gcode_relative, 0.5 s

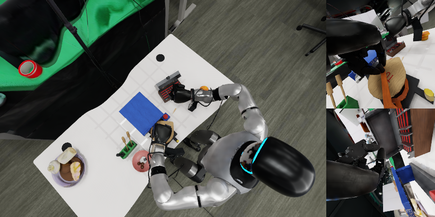R 395 -160 124, 76 -40 -51, 43 90 -6, 0, tips -7 85 123, 3 94 122, -44 51 62. L 293 76 118, 17 0 -99, -8 100 -2, 14, tips -14 -76 124, -12 -100 123, -52 -48 59. Camera 248 129 950, 15 -19 -97, -80 -61 0

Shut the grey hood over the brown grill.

T1 G91 G1 X36.2 Y-13.4 Z28.5 A-0.7 B-0.8 C0.3 S33.0
T1 M100 (thumb) -0.9 -14.4 4.4
T1 M100 (index) -2.3 9.4 3.3
T2 G91 G1 X4.4 Y-2.7 Z3.5 A-0.5 B-0.4 C1.0 S0.0
